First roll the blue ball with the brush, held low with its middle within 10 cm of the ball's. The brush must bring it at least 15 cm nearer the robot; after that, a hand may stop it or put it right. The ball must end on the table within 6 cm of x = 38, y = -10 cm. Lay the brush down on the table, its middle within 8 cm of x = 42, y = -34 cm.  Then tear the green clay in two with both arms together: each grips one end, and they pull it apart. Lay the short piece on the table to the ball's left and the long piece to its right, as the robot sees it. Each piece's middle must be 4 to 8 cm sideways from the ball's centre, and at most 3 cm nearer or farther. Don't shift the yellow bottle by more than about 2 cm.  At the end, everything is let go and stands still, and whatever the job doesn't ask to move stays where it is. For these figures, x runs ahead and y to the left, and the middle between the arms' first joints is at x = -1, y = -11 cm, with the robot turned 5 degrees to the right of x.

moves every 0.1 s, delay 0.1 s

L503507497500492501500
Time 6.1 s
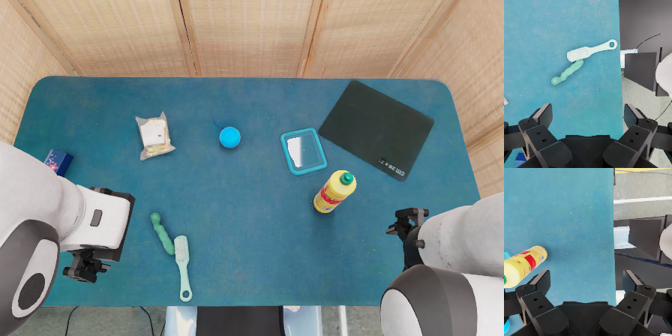C569 R565643263498600499492499400085e556559145 L439646269500600496492496400085e431559154

L505514494500484501500
L511529488499470503500
L516542483499459503500
L519552479498451504500
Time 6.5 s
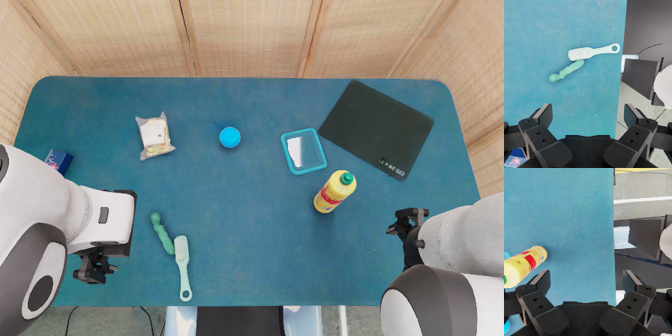C569 R565643263498600499492499400085e556559145 L440649268499600495509495401085e433559154

L519556477498446504500
L518558476498444504493
L518558476498443504493
L518559476497442504482
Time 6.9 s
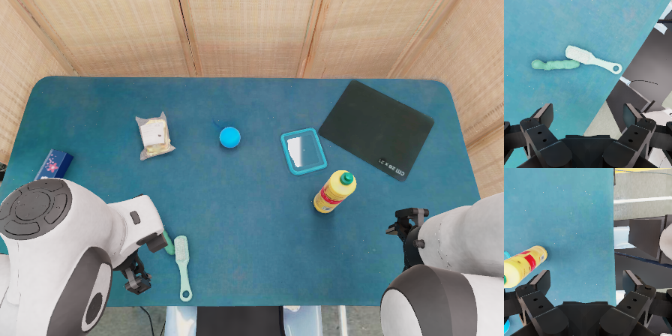C569 R565643263498600499492499400085e556559145 L447664262499600493557495418080e438559154

L519560476497442505487
L519564475497443505476
L520567475497443505485
L518567477497450504483
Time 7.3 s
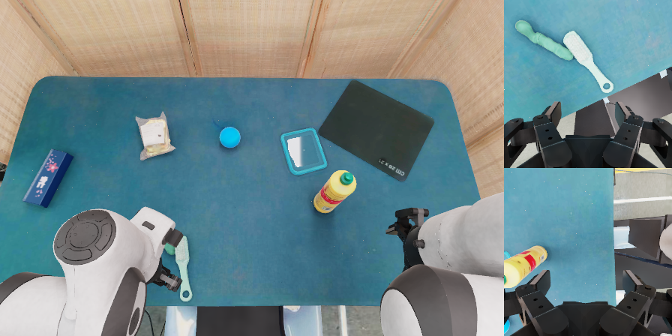C569 R565643263498600499492499400085e556559145 L453680255500600490593496463061e443557159

L515566479496456503491
L512559483496466502500
L511552486496473501500
L509541489496480500500
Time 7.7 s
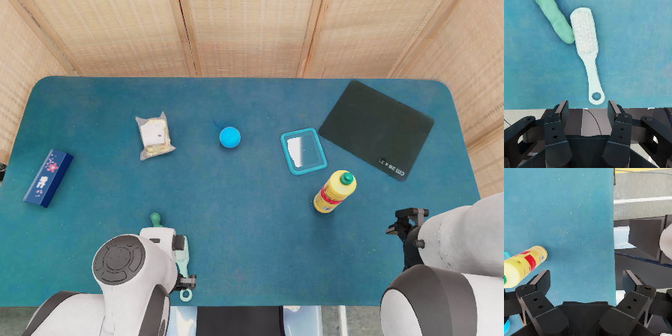C569 R565643263498600499492499400085e556559145 L458696250501599490600500503048e446554172

L508532492497485500500
L506521494498490499500
L504513497498494499500
L503507498499496499500
